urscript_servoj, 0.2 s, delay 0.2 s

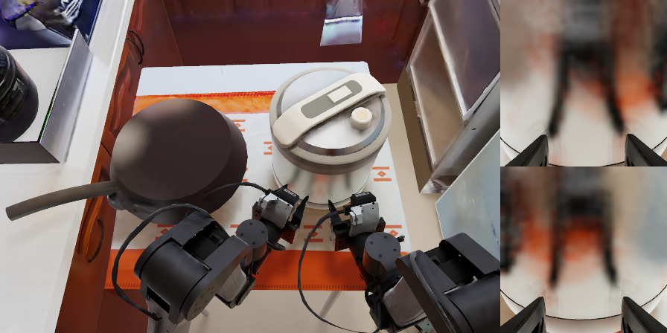R joints 22 102 8 81 6 2, 334 -118 82, 94 25 -23, 26 -97 0, 51. L joints -36 117 25 83 -3 0, 353 -14 83, 83 -53 -15, -54 -84 -1, 50. Camera -1 19 852, 49 7 -87, 2 -100 -7
servoj([0.3790, 1.7737, 0.1349, 1.4052, 0.1134, 0.0279]) # right
rq_move(123) # right
servoj([-0.6244, 2.0340, 0.4296, 1.4519, -0.0576, -0.0010]) # left
rq_move(126) # left

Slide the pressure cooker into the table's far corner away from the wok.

servoj([0.3644, 1.9150, 0.1626, 1.5190, 0.0992, 0.0245]) # right
rq_move(126) # right
servoj([-0.6184, 2.0593, 0.4509, 1.4247, -0.0330, -0.0071]) # left
rq_move(125) # left
